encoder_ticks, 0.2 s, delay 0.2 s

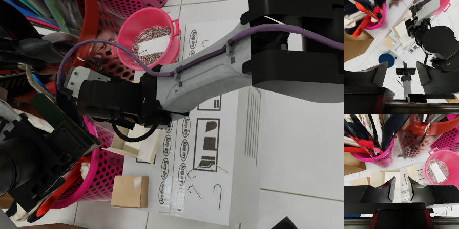R joints 50 126 96 -2 17 10, 417 215 118, 75 44 -50, 50 -86 0, 37. L joints 11 86 109 -87 5 10, 273 262 308, 45 -1 -89, -1 -100 1, 87. Camera 0 5 697, 46 20 -86, -55 -70 -46
2622,3478,3138,2030,2246,2167,37,2171,3022,3290,1054,2110,2160,87

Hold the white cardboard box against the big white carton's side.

2625,3493,3130,2055,2248,2168,36,2171,3022,3290,1054,2110,2160,87
